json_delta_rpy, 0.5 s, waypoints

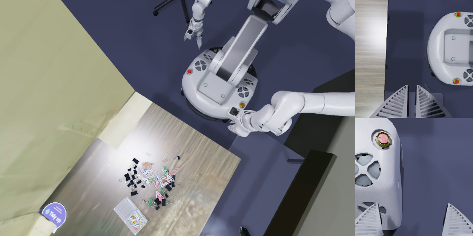R -17 -331 -233, 9 0 -100, 1 -100 0, 119. L 466 177 146, -2 -12 -99, -100 -4 2, 12. Base. Camera 722 31 1047, -15 -10 -98, -56 83 0

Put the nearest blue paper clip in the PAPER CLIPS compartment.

{"right": {"position": {"x": 0.2, "y": -0.5, "z": 0.0}, "rotation": {"roll": -0.1, "pitch": 0.0, "yaw": 0.0}}, "left": {"position": {"x": 4.4, "y": -5.1, "z": 5.2}, "rotation": {"roll": 0.1, "pitch": -0.6, "yaw": -1.4}, "grip": 0.11}, "base": {"forward": 0.0, "left": 0.0, "turn_left": -0.1}}
